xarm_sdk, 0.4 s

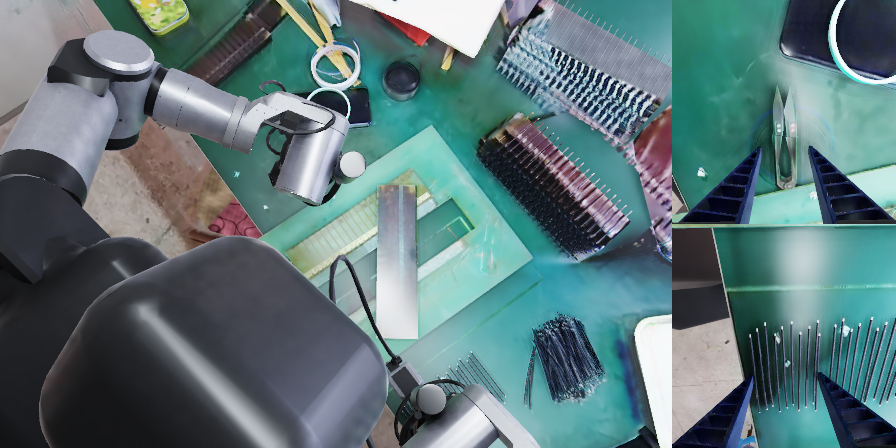R 166 -239 13, 0 0 -100, 98 -20 0, 67. L 333 200 14, 12 23 -96, 90 -44 1, 49. Camera 124 -61 1057, 17 15 -97, 67 -74 0
right.set_servo_cartesian([165.5, -238.6, 12.9, 179.7, -0.1, 78.7])
right.set_gripper_position(552)
left.set_servo_cartesian([333.2, 199.9, 13.9, 179.7, -15.2, 63.8])
left.set_gripper_position(400)

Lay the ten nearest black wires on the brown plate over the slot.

right.set_servo_cartesian([165.8, -238.5, 12.8, 179.9, -0.1, 78.6])
right.set_gripper_position(325)
left.set_gripper_position(391)
